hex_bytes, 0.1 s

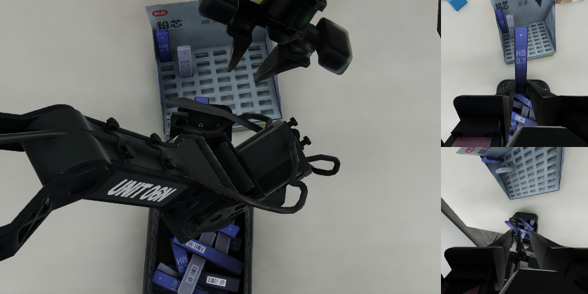R 38 634 379, -43 86 -29, 90 39 -17, 32. L -18 711 284, -8 84 54, 99 11 -1, 18. Camera 838, 1 92 40, 100 -1 0

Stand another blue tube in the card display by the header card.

8177E88147FD7DB7FE96280D7F4813827855854FFF
